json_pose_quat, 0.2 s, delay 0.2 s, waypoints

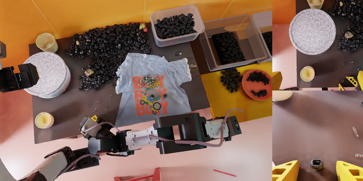R 133 220 11, 61 59 -53, 71 -70 3, 46. L 276 350 319, 48 -1 -88, -1 -100 0, 94. Camera 19 37 834, 26 -6 -96, -20 -98 0
{"right": {"position": [0.133, 0.220, 0.011], "rotation": [0.174, -0.803, -0.345, -0.453], "gripper": 0.046}, "left": {"position": [0.276, 0.350, 0.319], "rotation": [0.002, 0.969, -0.004, 0.247], "gripper": 0.094}}

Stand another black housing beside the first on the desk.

{"right": {"position": [0.139, 0.198, 0.061], "rotation": [0.128, -0.860, -0.314, -0.381]}}
